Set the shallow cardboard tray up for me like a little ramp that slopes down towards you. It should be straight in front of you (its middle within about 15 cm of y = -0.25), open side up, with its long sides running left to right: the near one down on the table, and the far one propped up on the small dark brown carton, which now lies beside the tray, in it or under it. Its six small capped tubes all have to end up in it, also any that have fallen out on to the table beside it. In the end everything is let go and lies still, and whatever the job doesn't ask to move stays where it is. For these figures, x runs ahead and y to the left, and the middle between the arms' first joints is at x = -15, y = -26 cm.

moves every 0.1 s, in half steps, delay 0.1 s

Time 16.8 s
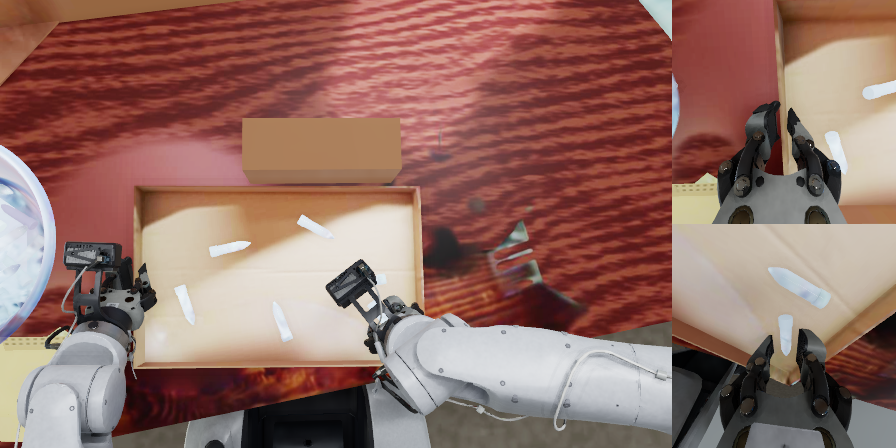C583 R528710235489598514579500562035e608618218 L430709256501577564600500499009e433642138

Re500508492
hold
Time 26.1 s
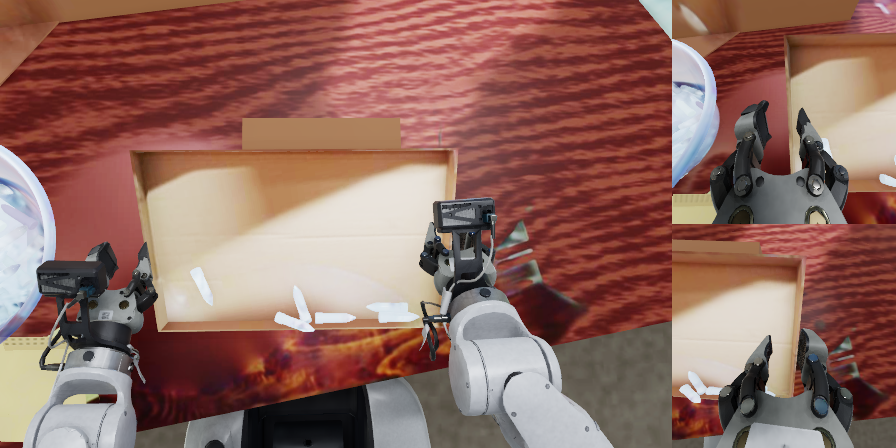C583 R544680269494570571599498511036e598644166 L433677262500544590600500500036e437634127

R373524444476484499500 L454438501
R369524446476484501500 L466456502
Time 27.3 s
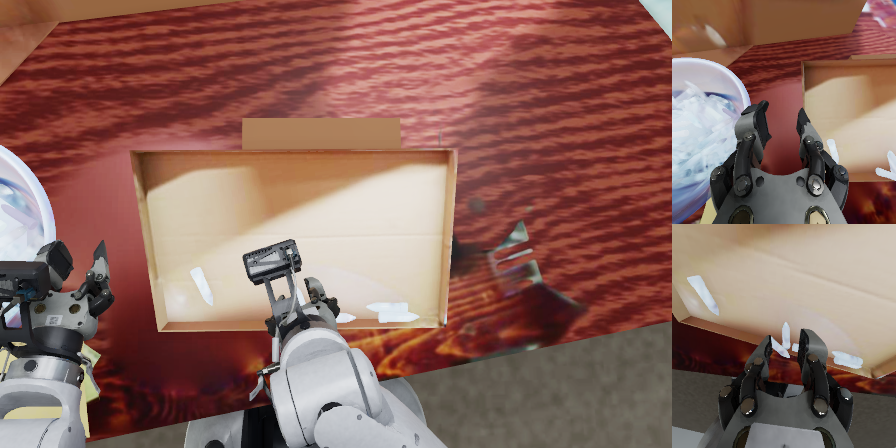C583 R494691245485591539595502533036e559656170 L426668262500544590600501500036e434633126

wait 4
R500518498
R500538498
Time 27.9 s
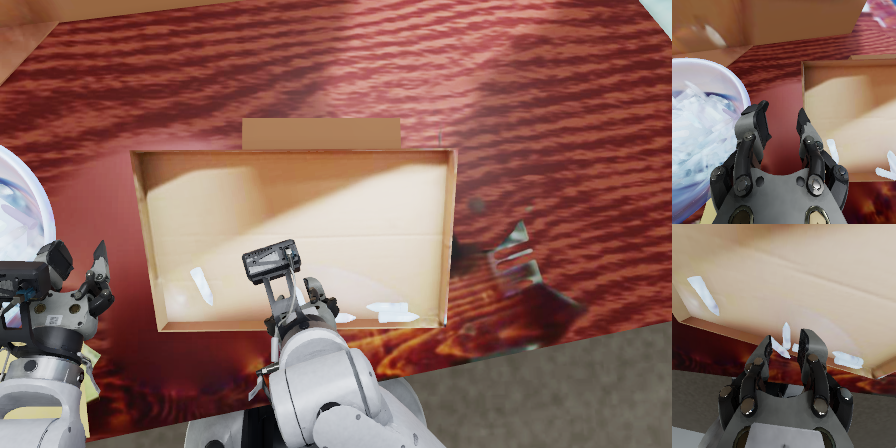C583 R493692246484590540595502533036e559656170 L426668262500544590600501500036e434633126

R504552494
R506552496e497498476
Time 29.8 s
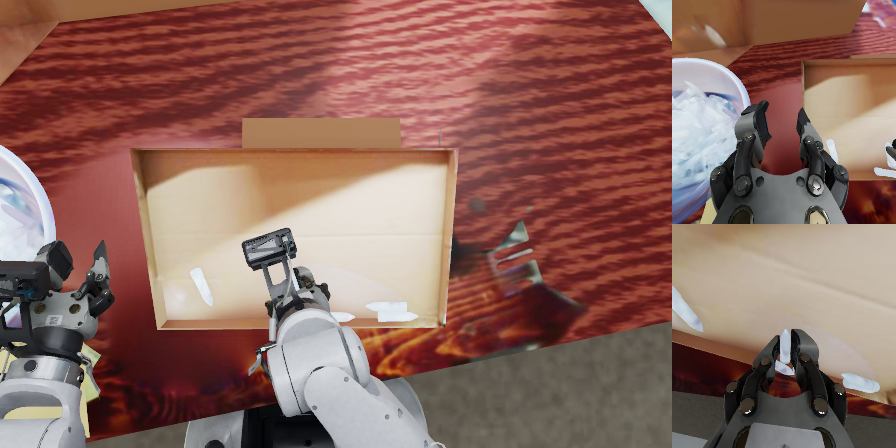C583 R491702252484590540594502533014e553655169 L426668262500544590600501500036e434633126

R498496506
hold
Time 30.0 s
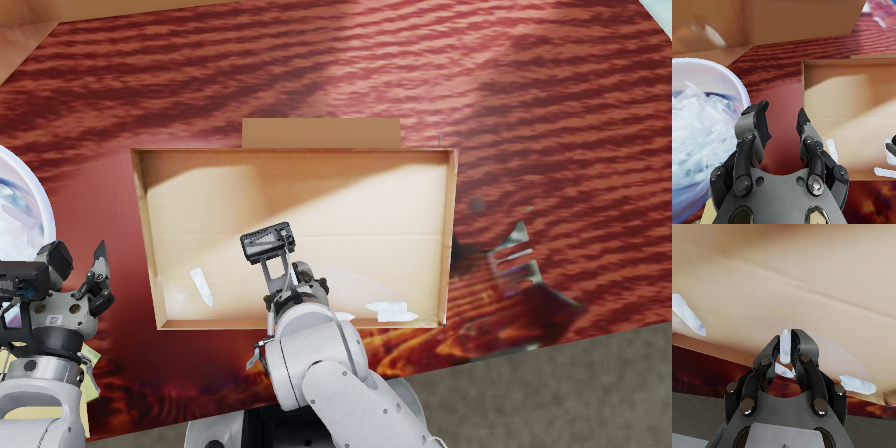C583 R491701252484590540594502533014e553655170 L426668262500544590600501500036e434633126

hold
R500498500498500500516
R500498500498500500516
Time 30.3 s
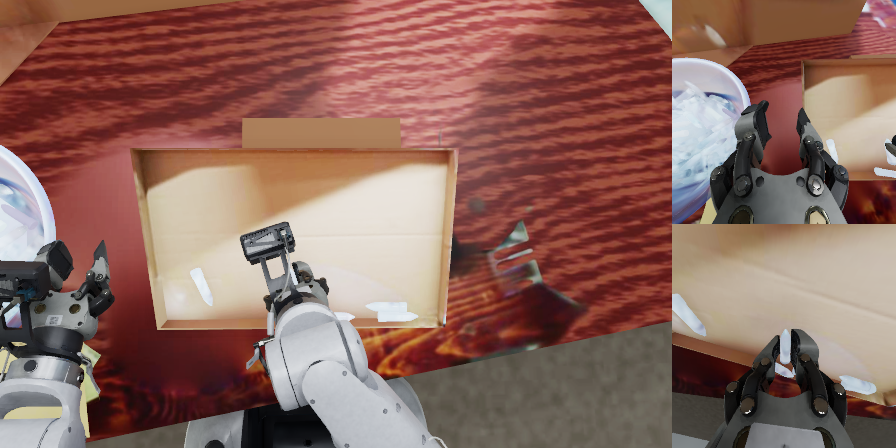C583 R491701252484591539594502533015e553655170 L426668262500544590600501500036e434633126

R500470504500500500512
R500444506
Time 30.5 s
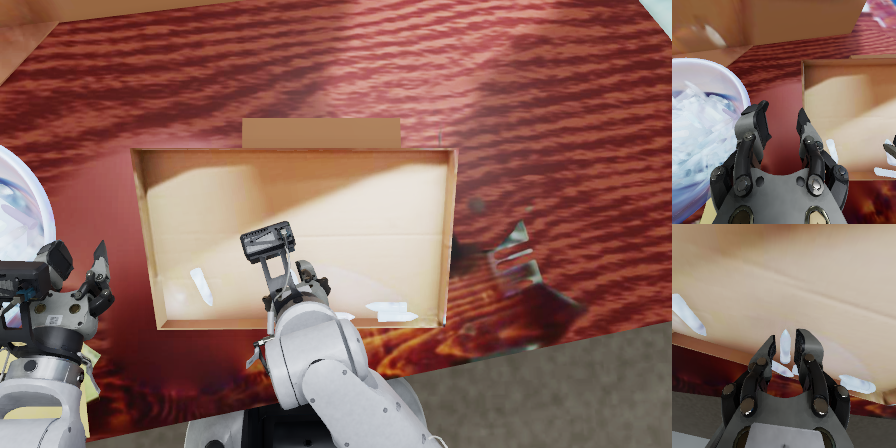C583 R492700252485591538595502533027e552655171 L426668262500544590600501500036e434633126

R519418517506502502500e486498495
R541410521510504503500e489498481
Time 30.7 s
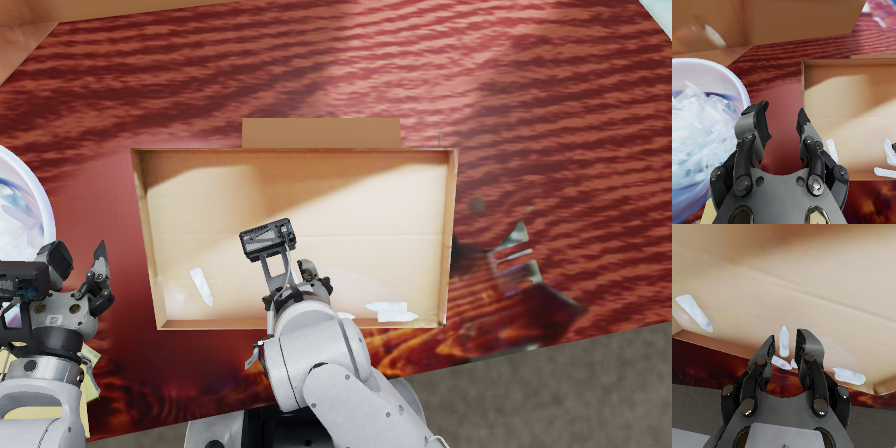C583 R493692254485590540594501533027e551655170 L426668262500544590600501500036e434633126

R579426521514508505500
R605442523520510505500
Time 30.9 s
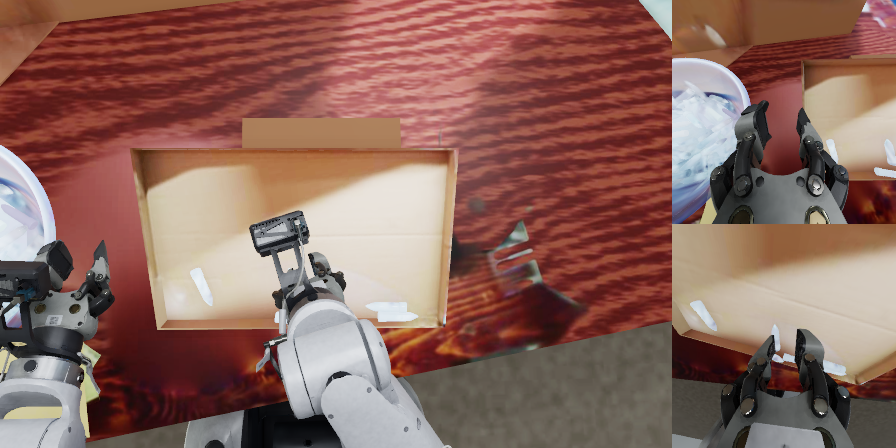C583 R499684256484588544595502531027e553655168 L426668262500544590600501500036e434633126

R627454524520512503500
R627456522520510503500e557492451
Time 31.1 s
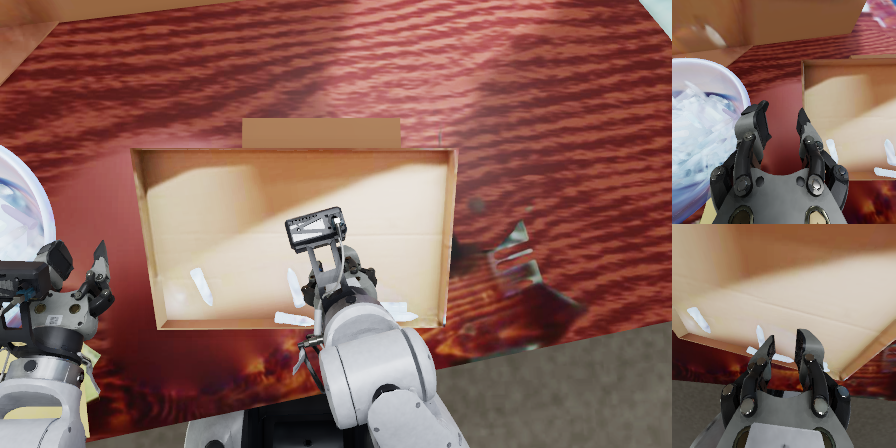C583 R509680258484585550596502528027e558655165 L426668262500544590600501500036e434633126

R629454524520510501500e553488451
R627456520518512501500
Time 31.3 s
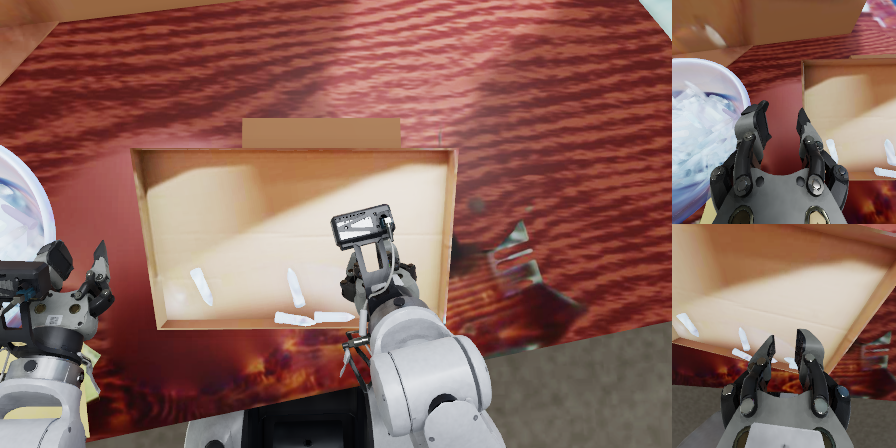C583 R524674261485580558597501524027e565654160 L426668262500544590600501500036e434633126

R623456522520512501500
R617458521518510501500
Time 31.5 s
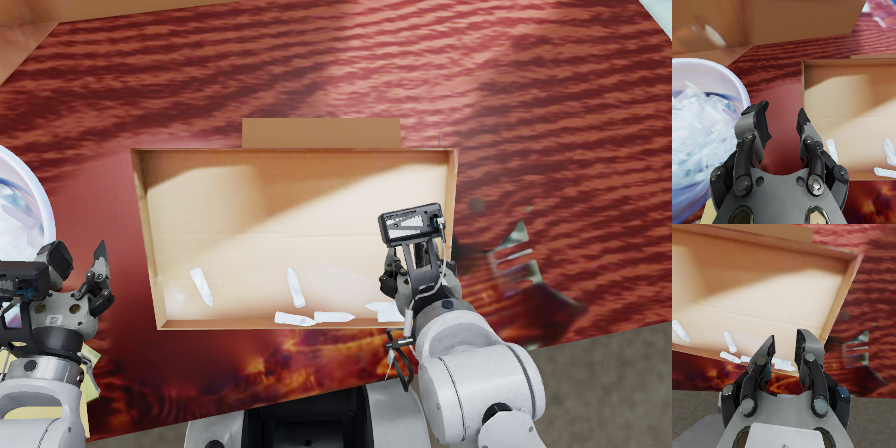C583 R536669264486575564598501520027e570652156 L426668262500544590600501500036e434633126

R591468514514508501500
R568476510510508499500
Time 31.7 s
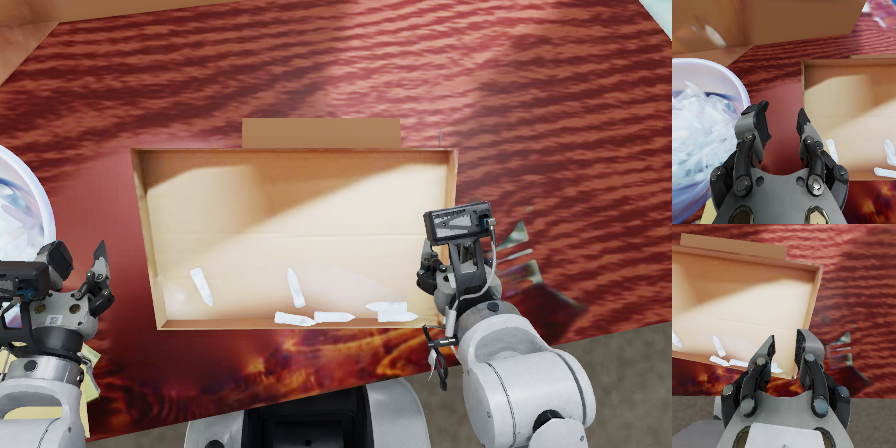C583 R546665265487572568598501518027e573651153 L426668262500544590600501500036e434633126

R532490502e522492493
R512496503e518496501
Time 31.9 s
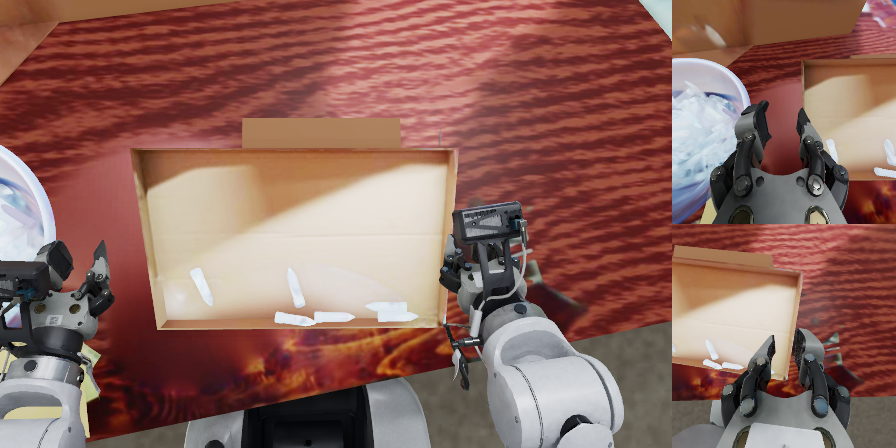C583 R549664266489571570599500516027e575650152 L426668262500544590600501500036e434633126

hold
hold
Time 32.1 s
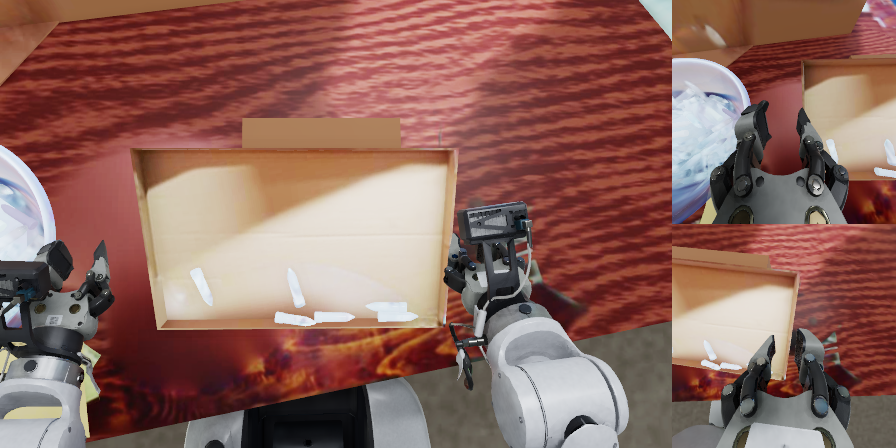C583 R550664266489571570599500516027e577650152 L426668262500544590600501500036e434633126

hold
hold
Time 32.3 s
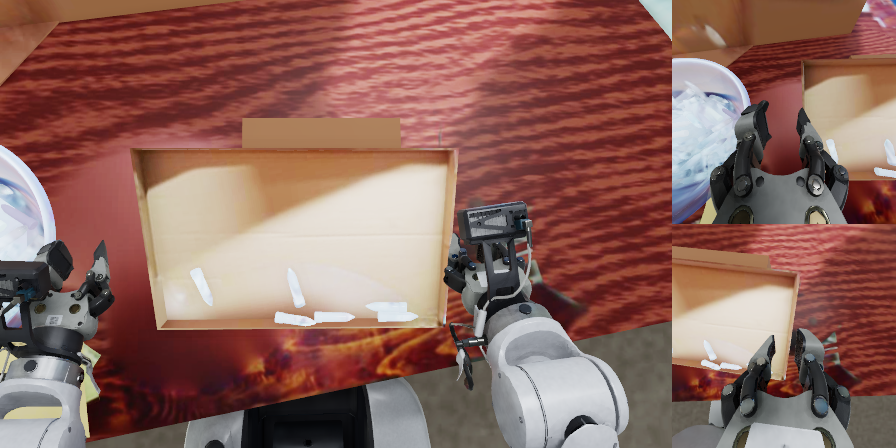C583 R550664266489571570599500516027e577650152 L426668262500544590600501500036e434633126

hold
hold
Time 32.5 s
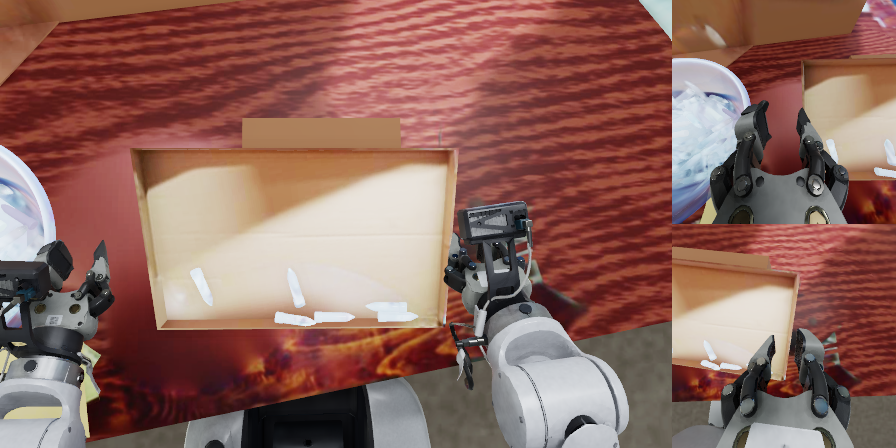C583 R550664266489571570599500516027e577650152 L426668262500544590600501500036e434633126

hold
hold
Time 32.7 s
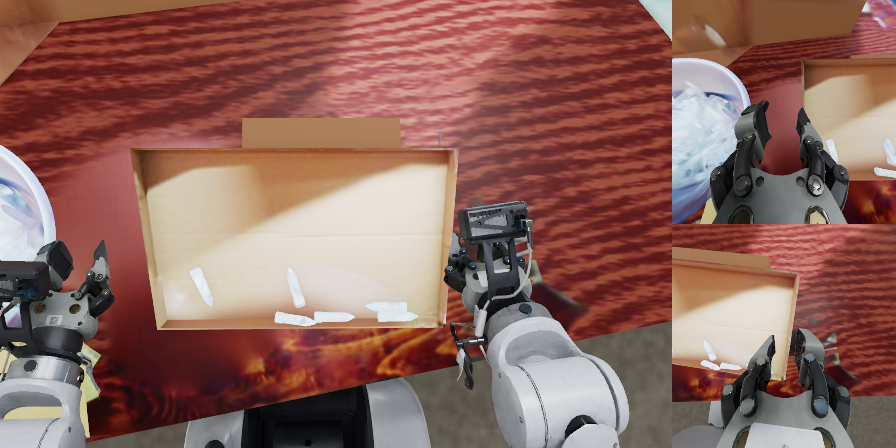C583 R550664266489571570599500516027e577650152 L426668262500544590600501500036e434633126

hold
hold
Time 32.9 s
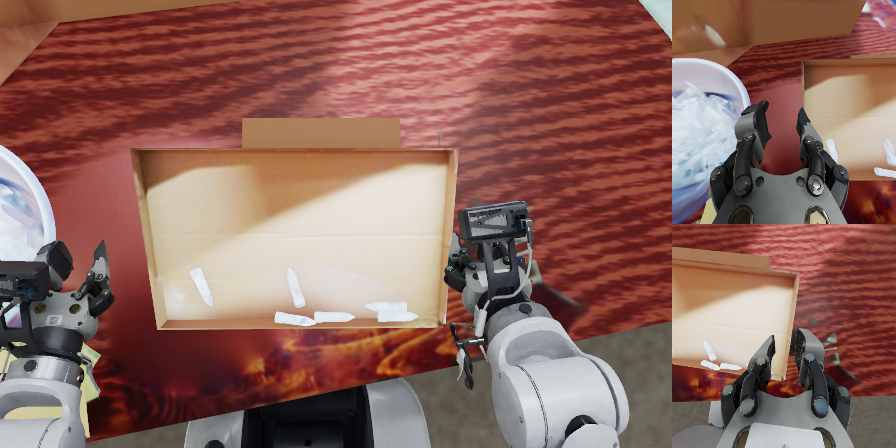C583 R550664266489571570599500516027e577650152 L426668262500544590600501500036e434633126

hold
hold
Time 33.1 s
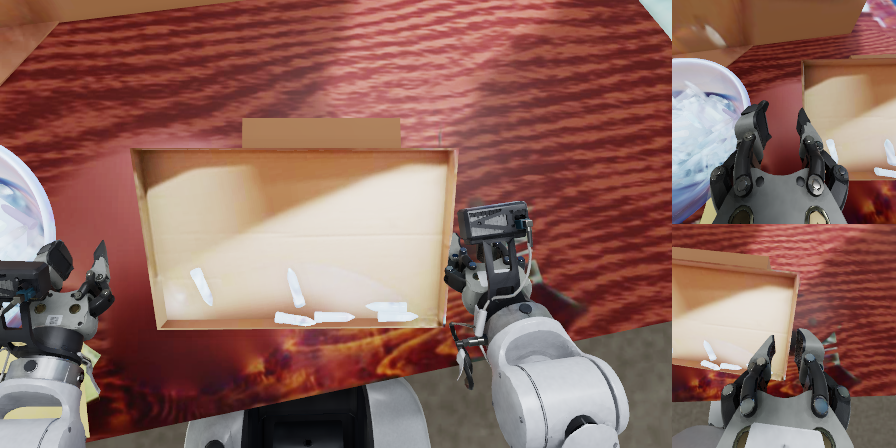C583 R550664266489571570599500516027e577650152 L426668262500544590600501500036e434633126

hold
hold
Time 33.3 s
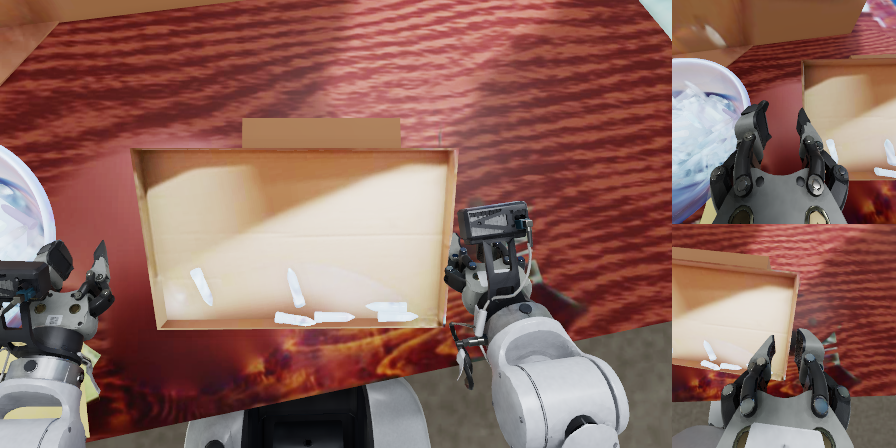C583 R550664266489571570599500516027e577650152 L426668262500544590600501500036e434633126

done
